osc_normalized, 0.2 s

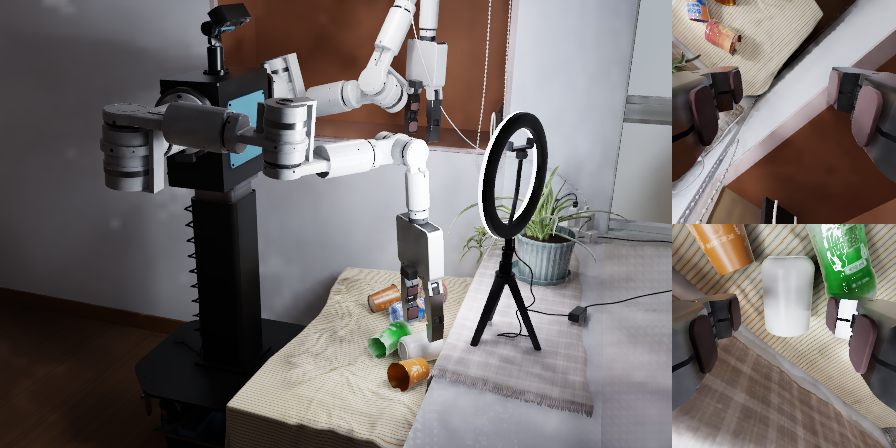R 611 -134 101, 6 5 -100, -66 75 0, 101. L 463 416 456, -2 -1 -100, -71 71 0, 102. Camera 935 -1682 943, -32 88 -34, 94 34 0

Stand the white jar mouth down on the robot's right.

[-0.001, 0.004, 0.000, -0.001, -0.009, 0.008, -1.00, 0.000, 0.000, 0.000, 0.000, 0.000, 0.000, -1.00]
